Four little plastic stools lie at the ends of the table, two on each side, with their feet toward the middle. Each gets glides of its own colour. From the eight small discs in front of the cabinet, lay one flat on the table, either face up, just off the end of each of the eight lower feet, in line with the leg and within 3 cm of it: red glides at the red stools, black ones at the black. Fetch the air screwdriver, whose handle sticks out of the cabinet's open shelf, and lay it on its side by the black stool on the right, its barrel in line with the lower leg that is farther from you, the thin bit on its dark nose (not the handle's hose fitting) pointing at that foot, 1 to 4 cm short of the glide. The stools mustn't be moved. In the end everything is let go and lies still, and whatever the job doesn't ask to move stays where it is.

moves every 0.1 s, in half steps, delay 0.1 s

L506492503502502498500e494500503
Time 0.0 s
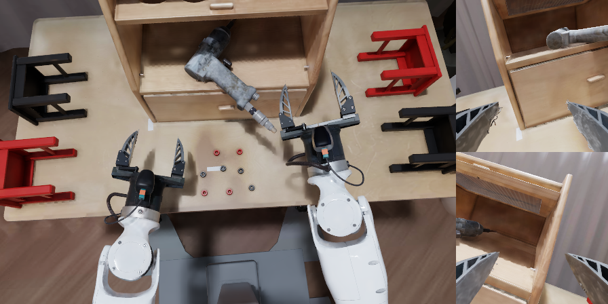C573 R538637332478483596593468515088e565647189 L458662308509514599597521489089e451643166

L521470512507504495500e479504510
L544442522513510491500e458506522
L568418524517516487500e439506535
L585410520518520483500e422502543
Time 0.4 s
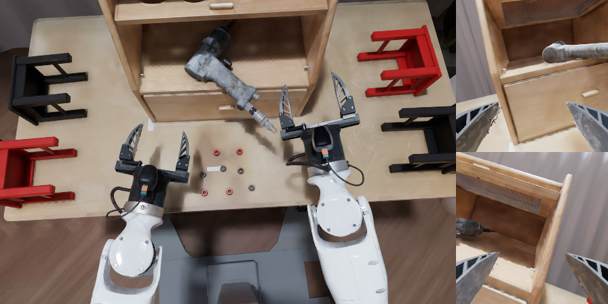C573 R538637332478483596593468515088e565647189 L466652312515506599598516485089e443643170

L598414507514524481500e407496554
L601432491506528480500e398484561
L599460475495528484500e392472565
L584492459485526489500e392458567
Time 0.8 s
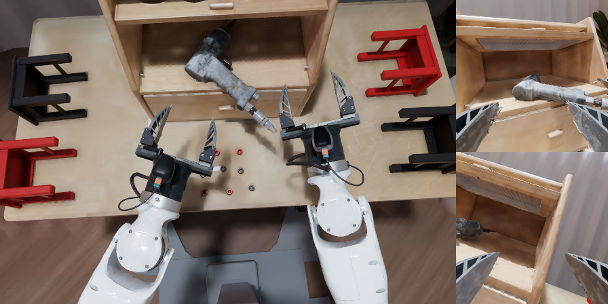C573 R538637332478483596593468515088e565647189 L484639311531499595595502469089e424639181

L563528445474522494500e394442563
L534560437466516501500e400428559
L502586430459510510500e409418550
L468600427454502516500e420412539
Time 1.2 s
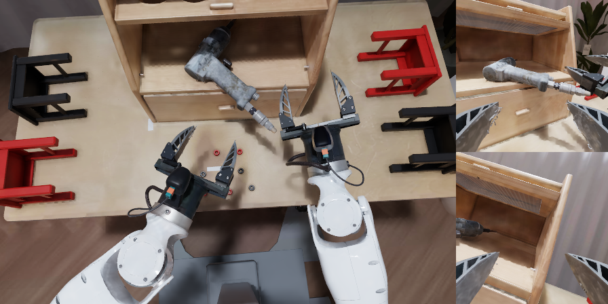C573 R538637332478483596593468515088e565647189 L490651299540521589591493460089e404626192

L438604424454496520500e433410530
L419598422456490524500e444412519
L408584426462486525500e457420510
L415564434468488519500e470432503
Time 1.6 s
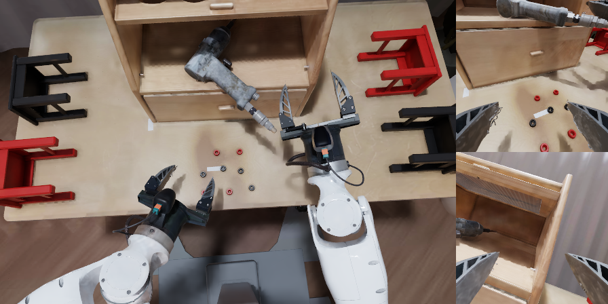C573 R538637332478483596593468515088e565647189 L476669286530550581595495468089e392611197

L430544448476490516500e480448500
L458522470487492509500e490470499
L487508487494498503500e496490500
hold
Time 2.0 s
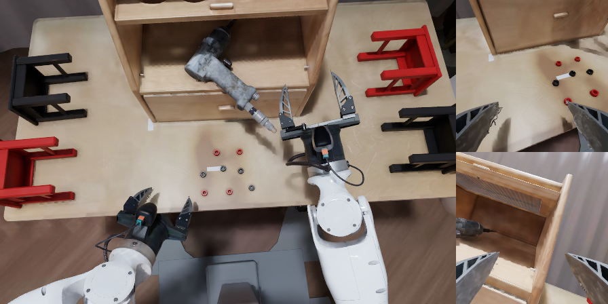C573 R538637332478483596593468515088e565647189 L464677277519564574597500475089e388602198

hold
hold
hold
R500498500498498500500e504500500
R502496502494496503500e518498504
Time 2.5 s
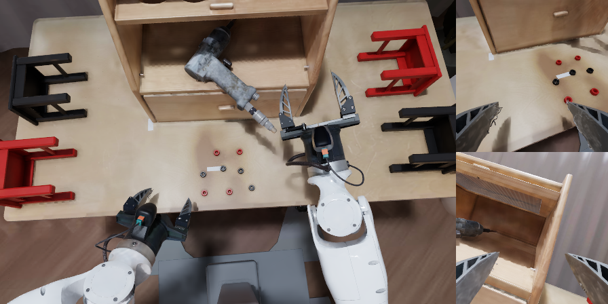C573 R538637332478484596593468516088e566647189 L464677277519564574597500475089e388602198

R504488504490490505500e537496509
R494482501483482507500e553492515
R482472494479476506500e563488518
R465466483477470508500e570484522
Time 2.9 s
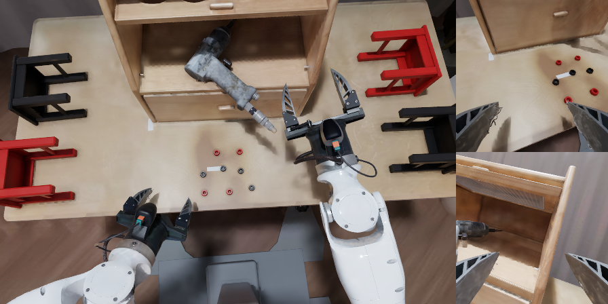C573 R537635332468495595592476530088e575645191 L464677277519564574597500474089e388602198

R449464469475464508500e574478525
R434466452473458506500e574474525
R426466433474456504500e570470524
R427470423476458502500e562470524
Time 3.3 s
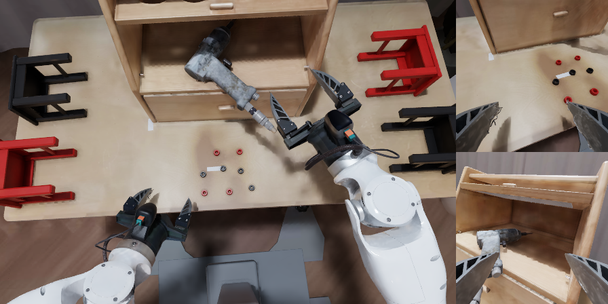C573 R524630323442511581581491559088e589641196 L464677277519564574597500474089e388602198

R433476422478460500500e550472521
R448484433482468498500e537478517
R470488457490482497500e523486510
R488494481496492500500e510494503
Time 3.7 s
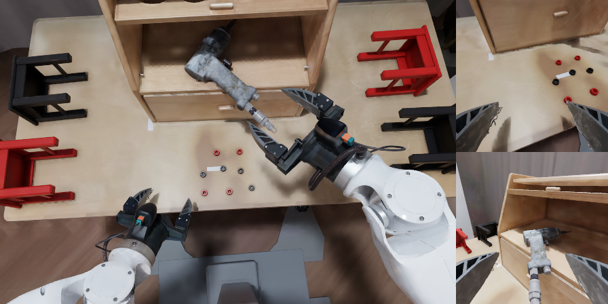C573 R514627310427521565566500575088e597637199 L464677277519564574597500474089e388602198

R497498494
hold
hold
hold
R495508514495500493479
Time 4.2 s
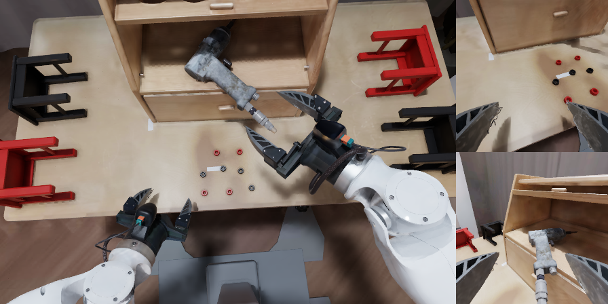C573 R513626309426521564565500576088e597636202 L464677277519564574597500474089e388602198

R490514527491500489479
R483512537486500481487
R481516538478500474500
R478508540477500470500
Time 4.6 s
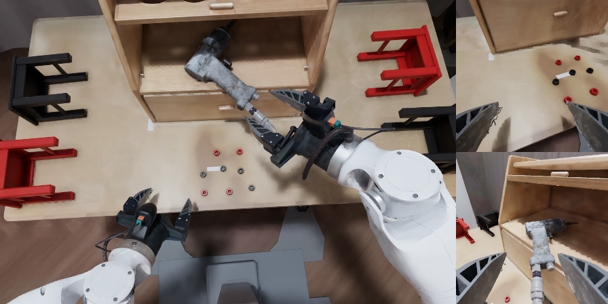C573 R511631315430539560566501575067e598635215 L464677277519564574597500474089e388602198

R476508540477500470500
R474508540478500472500
R486522541477500464500e559344648
R495516532484500473500e529384603
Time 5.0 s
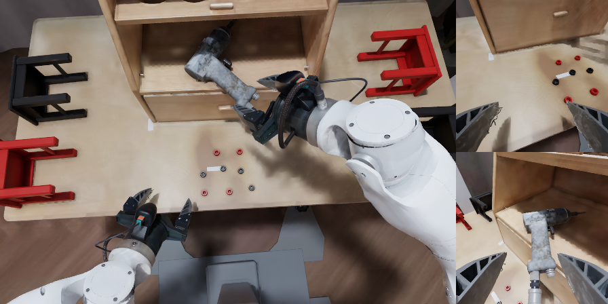C573 R505634321438560551565503576067e602623238 L464677277519564574597500474089e388602198

R499508532494502481500e504428565
R492510525495502488500
R488510521495500490500
R489508515495500493500e489470531
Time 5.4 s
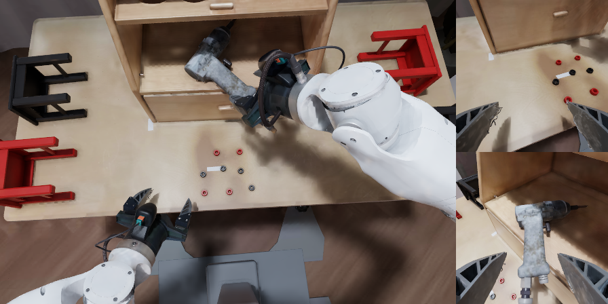C573 R504636326445568549566500575067e603610250 L464677277519564574597500474089e388602198

R495504510
R495504510
R493506509
R489506509e503470516
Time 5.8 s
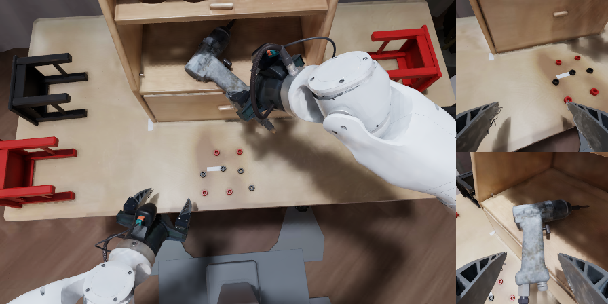C573 R503637328447570548567500574067e602607254 L464677277519564574597500474089e388602198

R489506509e505462516
R499506510
R500504504
hold
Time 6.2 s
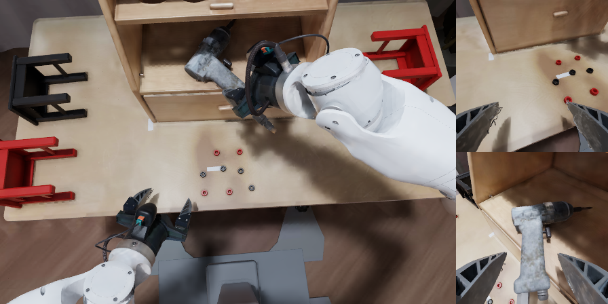C573 R502638330447570548567500574067e602603256 L464677277519564574597500474089e388602198

hold
hold
R489512509
R480526518
R478532518498498500500
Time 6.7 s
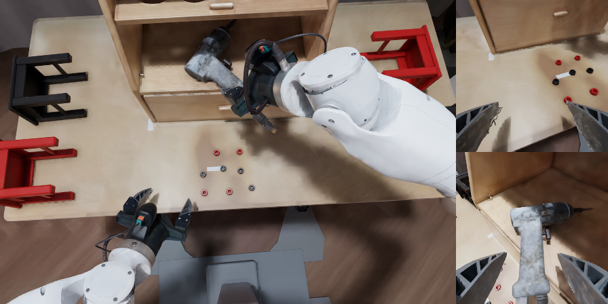C573 R500640332446569548567500575067e601603257 L464677277519564574597500474089e388602198

R480532518e488480521
R482526517e490474519
R489524515
R489518511
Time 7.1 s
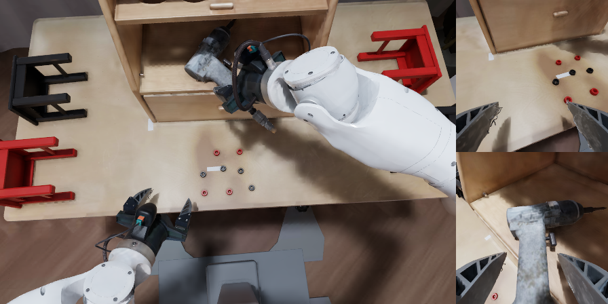C573 R496645335446570547566500575067e598601261 L464677277519564574597500474089e388602198

R489516509
R491512507e495484510
R494508503e499478510
R502504502502498498460
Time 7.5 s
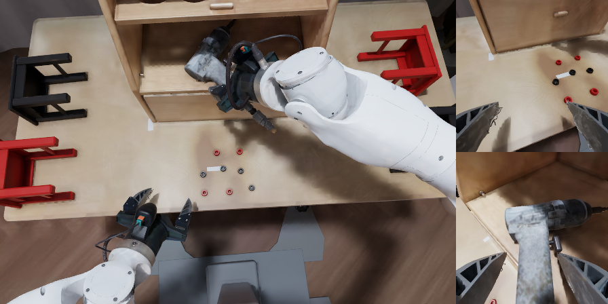C573 R494647336446570547566501575067e596601262 L464677277519564574597500474089e388602198

R504502502502500498460
R502500500500500500460
R500500498500500500460
R500500500500500500460
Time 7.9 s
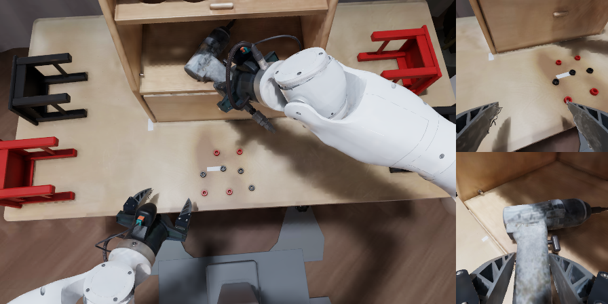C573 R495648337446569548566500575041e596599262 L464677277519564574597500474089e388602198

R500500500500500500460
R503492492
R505484486500504500490
R510478473500514500490
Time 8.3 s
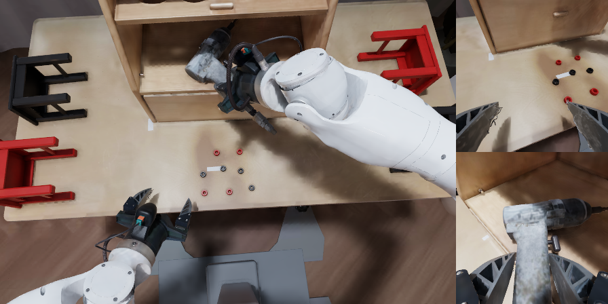C573 R496648335447571547567500574041e597600262 L464677277519564574597500474089e388602198

R511472463502524500490
R513470449502530502490e513502489
R511470441504532504490e511502491
R518476437504530500490
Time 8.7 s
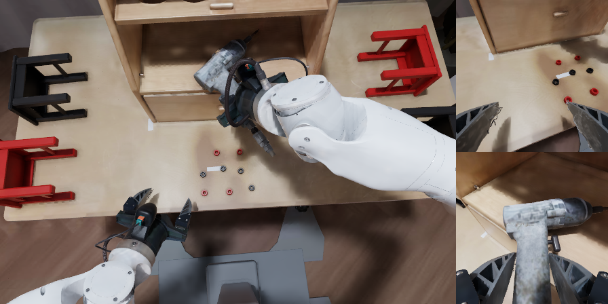C573 R501646325460572557582500558041e599601260 L464677277519565574597500474089e388602198

R516482435502530500490
R516486435504528502490
R516488437504526502490
R522502436502526500490
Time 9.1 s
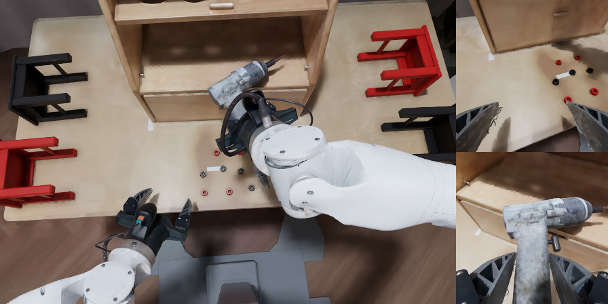C573 R506645314473572563591499541041e599604258 L464677277519564574597500474089e388602198

R523510442502524500490
R530524456502522502490
R537532471502522502490
R549538486500522500490e517496485
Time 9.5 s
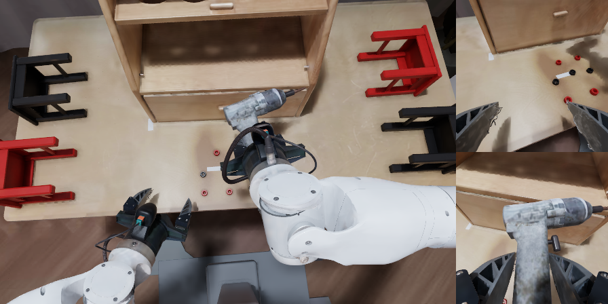C573 R513651303486573567598499521041e599608256 L464677277519564574597500474089e388602198

R551540492500520500490e521490486
R554534505504518498490
R553534509504516498490
R555538511502516500490
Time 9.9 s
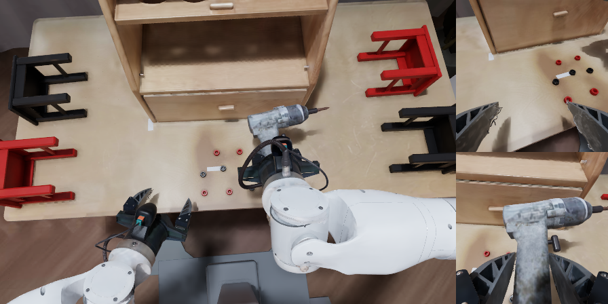C573 R524661302496573568600498508041e604607252 L464677277519565574597500474089e388602198

R557536513502516500490
R559532517502514500490 L512506501500498500460
R559530519502512500490 L526510504498498500460
R560528523502512498490 L542518506492496501460
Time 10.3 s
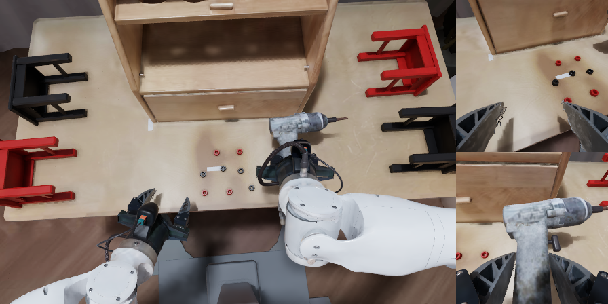C573 R536669303502574567600499498041e609606246 L467678277519565574597500475057e390606199

R558526525504510498490 L547520508488494503476
R536512519504506500490 L535510509492496499488
R531510517 L529512511494496501500
R526510518504502502490 L531518511492494503500
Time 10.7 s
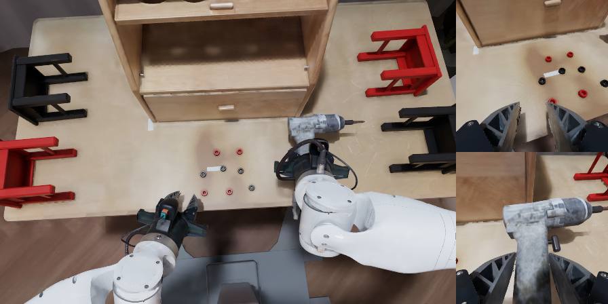C573 R544674306505574567600499495041e613604242 L474681278515571569598500479034e396617202

R532510519504504498490 L537514509492496499500
R525508516 L525512508496496502500
R517506516 L519510508
R517504514 L518512504498498500500
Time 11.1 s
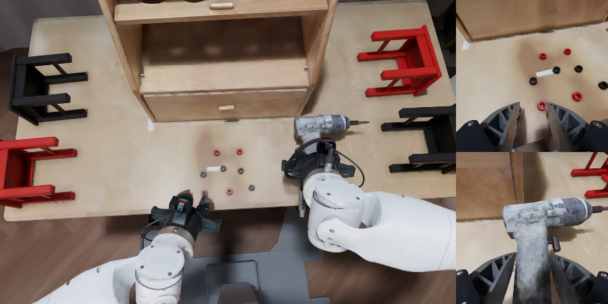C573 R549678307506574567600498493041e614603240 L481684280513573567598500481034e401624205

R513500513 L514512503
R507496513 L508508503
R507498513 L508506503
R507500513 L510508503
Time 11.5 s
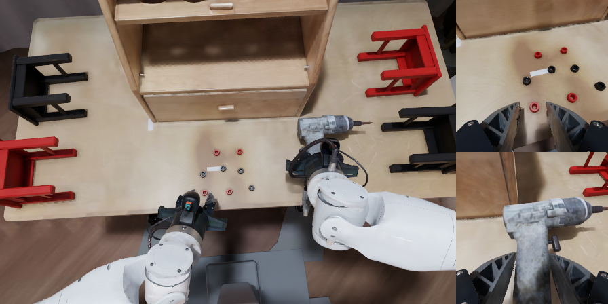C573 R551680308506574567600498493041e615603239 L483685280513574566598499482034e404627206

R507504513 L512510503
R505500512 L508510503
R503496512 L504506502
R499492510
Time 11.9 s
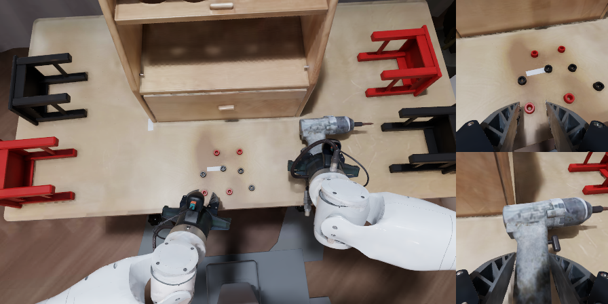C573 R552682308507574567600498493041e615603238 L485687280513574566598499482034e405628207

R499490510
R499488510
R499488512
R499488512
R497490510
R497492508
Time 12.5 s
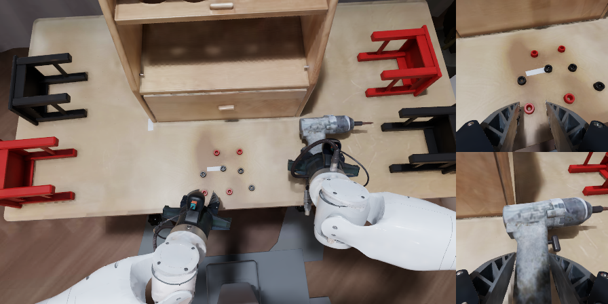C573 R553681309507573568600498493041e615603238 L485687280513574566598499482034e405629207

R498496504
hold
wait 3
R498514500498502502490 L496508502498500502500
R496530500494502501490 L494516501
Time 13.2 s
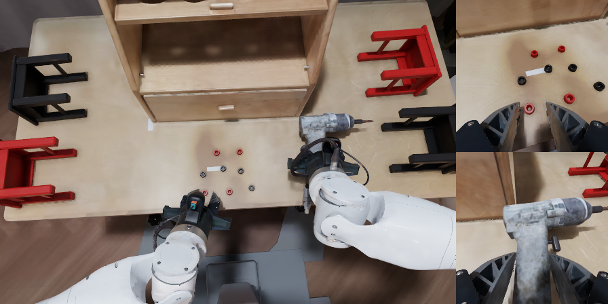C573 R552681310506573568600498492041e615603239 L484688280512574566598500482034e405629207

R498538498494502499490 L494518503
R500536498494502499490 L496518502
R500532496 L496516502
R501528494 L498514502
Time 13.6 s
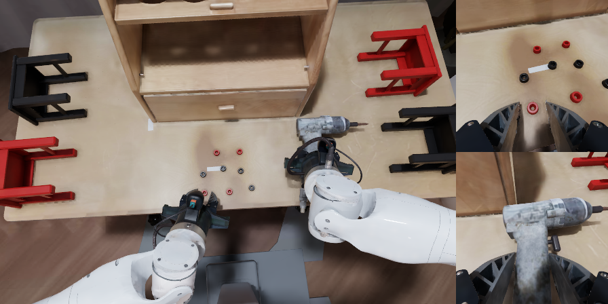C573 R551687310507575566600499491041e613606240 L483691281512574566598500482034e405629207

R503522494 L500510500
R502516496 L502506500
R502510496498500500522 L502504498498500500475
R500508496498500500522 L500504498498500500475
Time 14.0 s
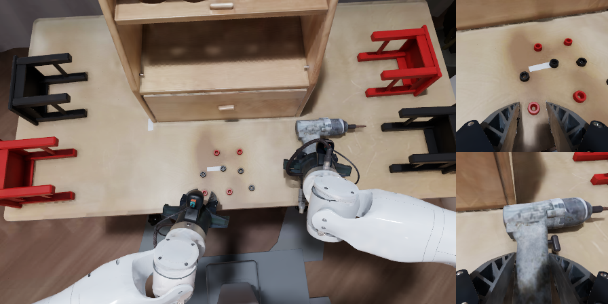C573 R551689310507575566600499491042e612607240 L484692282512574566598500482023e406629207

R501508494498500500520 L498502500500500500485
R503514486 L496502500500500500494
R505516486 L496502500500500500494
R505514486 L498502498500500502494
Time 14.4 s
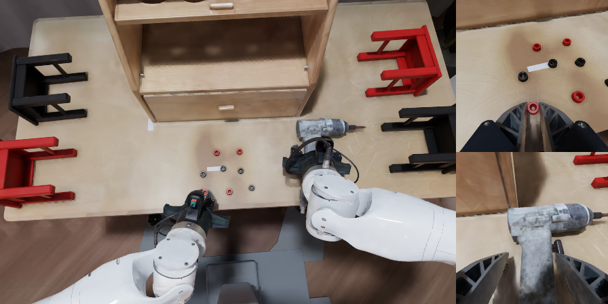C573 R551689310507575566600499491062e612607241 L484692282513574566598500481014e406629207

R505508492 L498502498
R502492496 L492490497498498500490
R500478498 L486476497498494500490
R496466502 L466464501502484500490
